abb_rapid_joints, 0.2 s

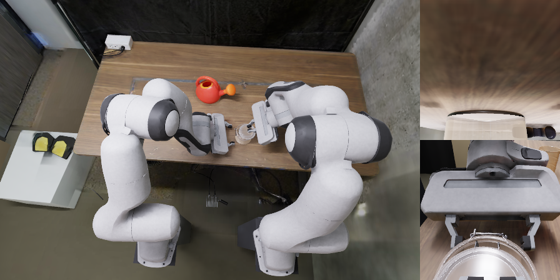R joints 2 21 -1 -134 64 122 -105, 454 -129 95, -12 76 -64, 99 16 0, 10. L joints 3 37 -23 -130 -107 134 35, 442 -47 34, 15 -89 -43, 99 16 1, 78. Camera -35 25 1100, 38 2 -92, 6 -100 0
T_ROB_R: MoveAbsJ [1.7,21.0,-1.2,-133.7,63.8,121.7,-105.4], vmax, fine, tool0;
T_ROB_R: g_MoveTo 9.8;
T_ROB_L: MoveAbsJ [3.1,37.1,-23.5,-130.1,-107.4,134.0,34.7], vmax, fine, tool0;
T_ROB_L: g_MoveTo 77.7;

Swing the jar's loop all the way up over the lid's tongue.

T_ROB_R: MoveAbsJ [1.9,21.8,-0.9,-134.1,64.3,122.6,-106.0], vmax, fine, tool0;
T_ROB_R: g_MoveTo 11.7;
T_ROB_L: MoveAbsJ [3.4,35.9,-23.8,-131.2,-108.0,133.8,34.9], vmax, fine, tool0;
